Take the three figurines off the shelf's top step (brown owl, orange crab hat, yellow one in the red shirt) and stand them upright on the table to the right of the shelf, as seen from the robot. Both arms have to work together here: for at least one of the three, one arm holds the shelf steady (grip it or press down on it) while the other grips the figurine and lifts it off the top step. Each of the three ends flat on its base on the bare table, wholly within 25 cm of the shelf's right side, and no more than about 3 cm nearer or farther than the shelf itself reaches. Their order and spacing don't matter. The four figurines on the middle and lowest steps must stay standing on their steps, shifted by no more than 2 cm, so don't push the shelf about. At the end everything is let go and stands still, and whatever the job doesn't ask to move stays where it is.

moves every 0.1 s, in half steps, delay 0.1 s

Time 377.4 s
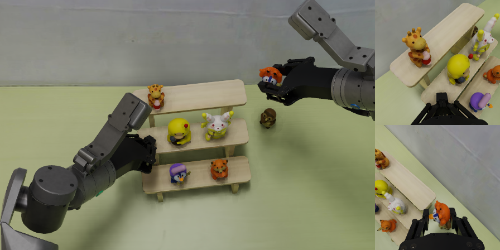C563 R537683360442564551565498576035e612650257 L485705344548561563579500439000e439668224

R524610456498536502490 L496506496
R510616455498528502490 L496508496
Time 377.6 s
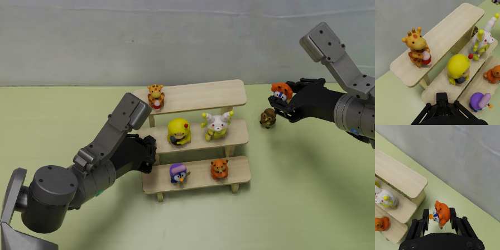C563 R542695356452564560577498563035e610657246 L485705344548561563579500439000e439668224

R510614461498524502490 L498508496
R506606476498514502490 L498508498
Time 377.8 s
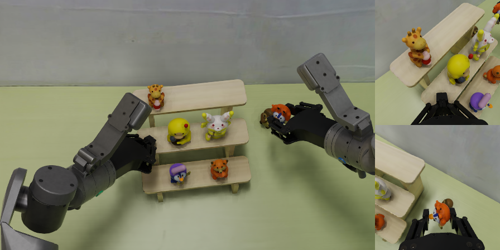C563 R543706353457563564583498556035e607661239 L485705344548561563579500439000e439668224

R499600484496506502490 L496508498
R501576494 L496508496
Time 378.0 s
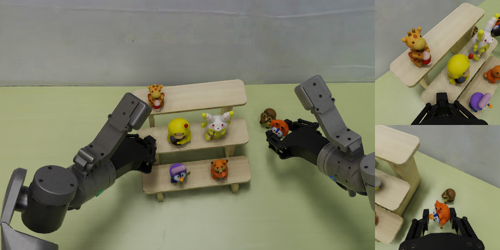C563 R543715351458564565584500554035e605663237 L485705344548561563579500439000e439668224

R498558496 L498506496
R498534498 L498506498
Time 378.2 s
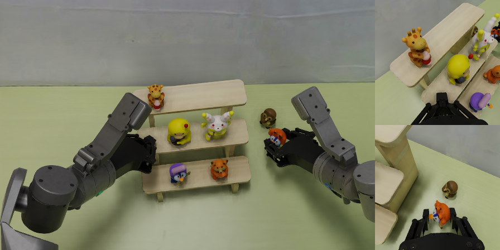C563 R543722351459564565584500554035e604664236 L485705344548561563579500439000e439668224

R496518498 L498506498
R496504500 L496508496
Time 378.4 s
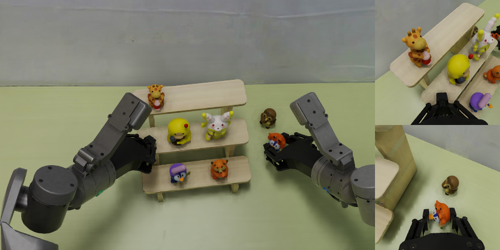C563 R543723351459564565584500554035e603664237 L485705344548561563579500439000e439668224

R496504498 L496508496
R496504498500498498521 L498508496
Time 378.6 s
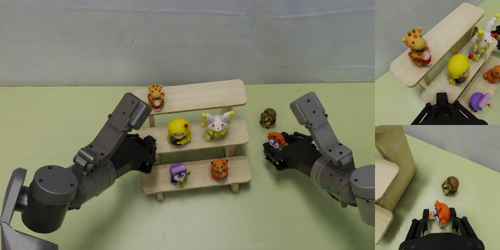C563 R543723351459564565584500554035e603664237 L485705344548561563579500439000e439668224

R496504498500498498521 L498506496
R496502498500500500518 L496506496
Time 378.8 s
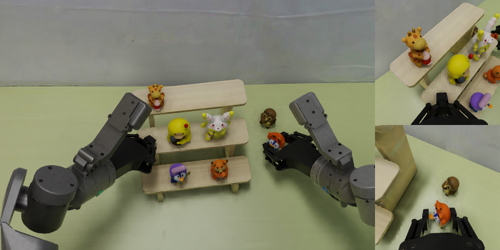C563 R543724351459564564584499554050e603664237 L485705344548561563579500439000e439668224

R498500500500500500505 L496508496
L498508498
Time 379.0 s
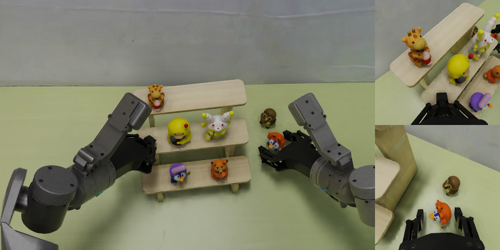C563 R543724351459564564584499554054e603664237 L485705344548561563579500439000e439668224

L498508498
L496508496
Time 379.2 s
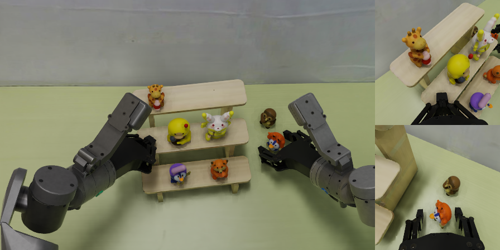C563 R543724351459564564584499554055e603664237 L485705344548561563579500439000e439668224

L496508496
L498508496
L498506496
R502478496 L498506496
R505456492 L498508496
R506424499502496500500 L496508496
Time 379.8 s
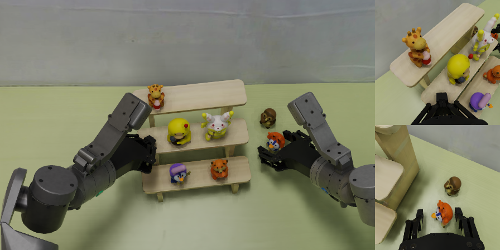C563 R543721350459565564584500555055e604664236 L485705344548561563579500439000e439668224

R502406502500490500500 L498506498
R492386519502482500500 L498506498
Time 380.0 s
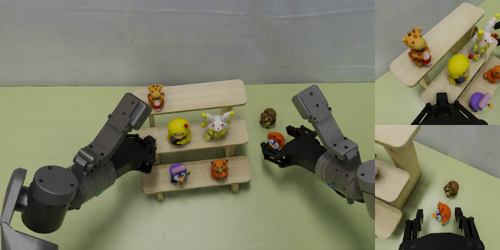C563 R543711349456565562582500558055e607662237 L485705344548561563579500439000e439668224

R485376533504478500500 L498506498
R482374539504476500500 L498506498
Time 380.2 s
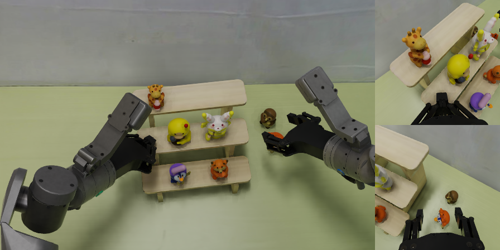C563 R541699352451565558577500564055e610659242 L485705344548561563579500439000e439668224

R480376538502476500500 L498506498
R459400530502470500500 L498506498
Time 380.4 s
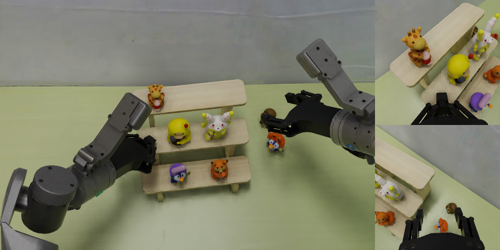C563 R539691354447565555572501569055e612656248 L485705344548561563579500439000e439668224

R436426520504464500500 L498506498
R407466506502456498500 L498506498
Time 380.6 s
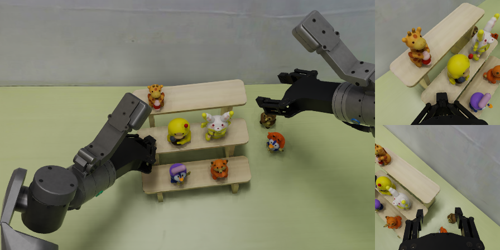C563 R532680356439564546561501580055e612649258 L485705344548561563579500439000e439668224

R388488498502450498500 L498506498
R378500491502448500500 L498506498
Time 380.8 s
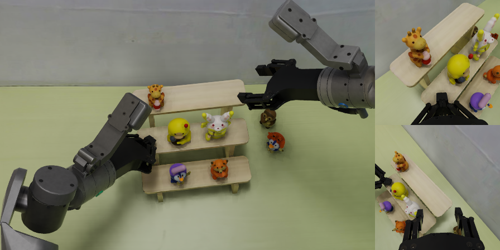C563 R520679356432564534545500589055e608645266 L485705344548561563579500439000e439668224

R380500493502448500500 L498506498
R400500495500456498500 L498506498
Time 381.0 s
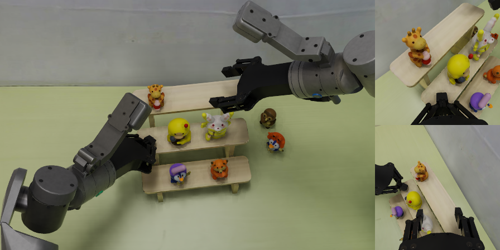C563 R508680354426564520526500596055e601641274 L485705344548561563579500439000e439668224

R420498499500466498500 L498506498
R460498502500484500500 L498506498
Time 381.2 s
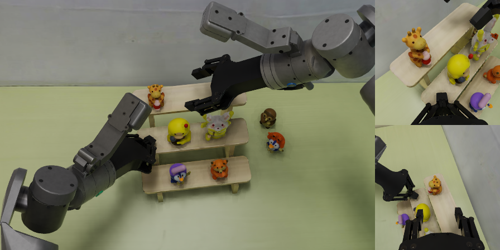C563 R499679354424564511514500599055e594638279 L485705344548561563579500439000e439668224

R490498503 L498506498
L498506498
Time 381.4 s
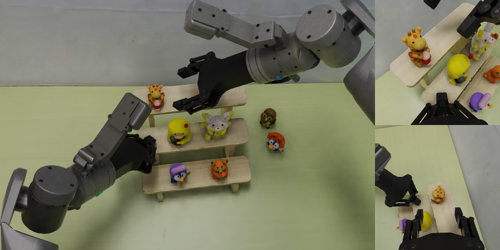C563 R497679354424564509512500599055e591636281 L485705344548561563579500439000e439668224

L498506498
L498506498
L498506498
L498504498
L498504498
R478518502 L498504498
R457536504 L498504498
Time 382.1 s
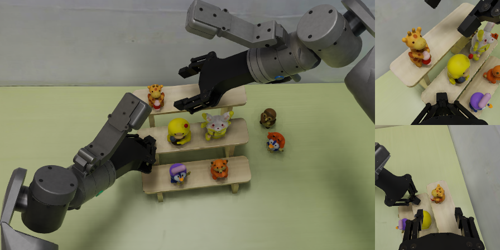C563 R497680354424564510512500599055e590636281 L485705344548561563579500439000e439668224

R448542501 L498504498
R456538502 L498504498
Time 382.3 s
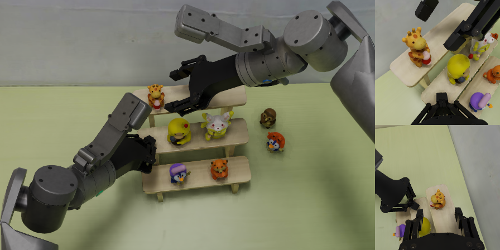C563 R491685355424564510512500599055e585637281 L485705344548561563579500439000e439668224

R474522502 L498504498
R484514503 L498504498
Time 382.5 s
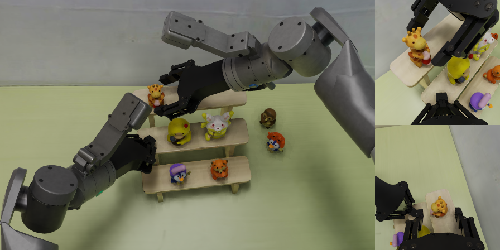C563 R488687355424564509512500599055e582637282 L485705344548561563579500439000e439668224

R484514505 L498504498
R488510501500500498460 L498504498
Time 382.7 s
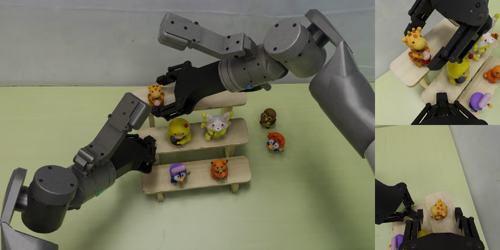C563 R487688355424564510512500599055e580637282 L485705344548561563579500439000e439668224

R496504500500500498460 L498504498
R500500500502500500460 L498504498
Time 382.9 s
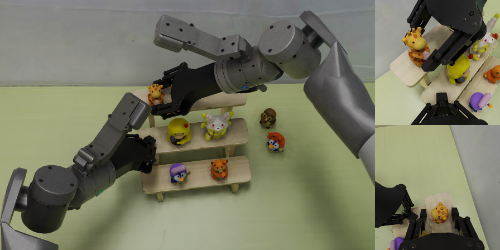C563 R486689355424564509512500599036e579637282 L485705344548561563579500439000e439668224

R498502500500500500472 L498504498
R498504498500500500472
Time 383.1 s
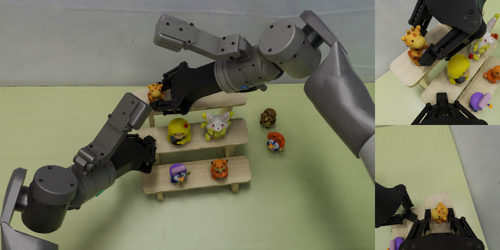C563 R487689355424564510512500599029e579637282 L485705344548561563579500439000e439668224

R498500498500500500472
R500488500
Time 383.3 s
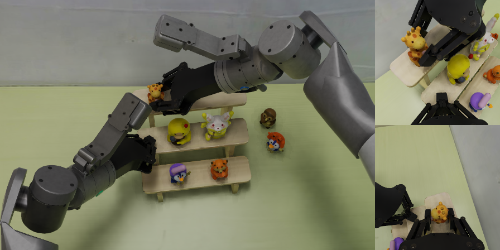C563 R486689355424564510512500599029e579637282 L485705344548561563579500439000e439668224

R502478500 L498502498
R500462500
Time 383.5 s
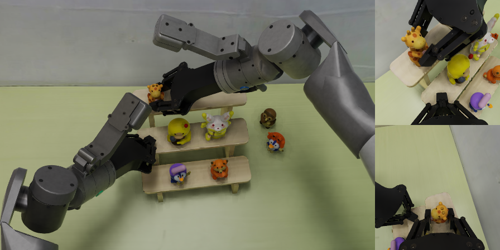C563 R486688355424564510512500599029e580637282 L485705344548561563579500439000e439668224

R498454502
R498468502
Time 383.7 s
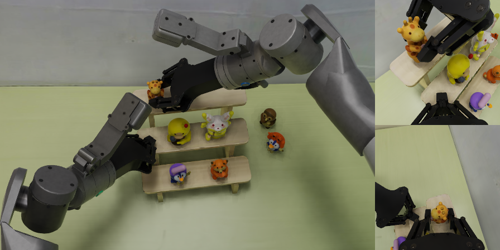C563 R486683355424565510512500599029e581636283 L485705344548562562579500439000e439668224

R500486502
L498504500
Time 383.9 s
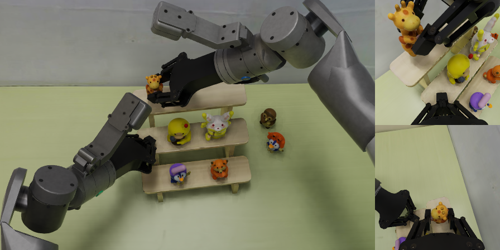C563 R486682355424564510512500599029e581635283 L485705344548562562579500439000e439668224

hold
L498504498
L498504498
L498504498
L498504498
L498504498
R528500501500512500490 L496494496
R558502501500524498490 L495482493
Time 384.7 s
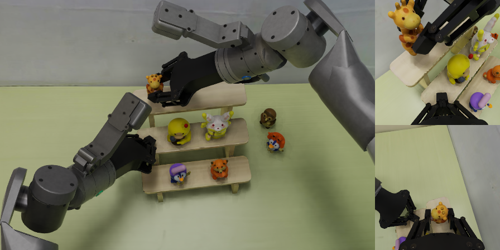C563 R488681356424564512516500599029e584637282 L485705344548562562579500439000e439668224

R591508498502534498490 L487460485
R605506495502540500490 L482440480
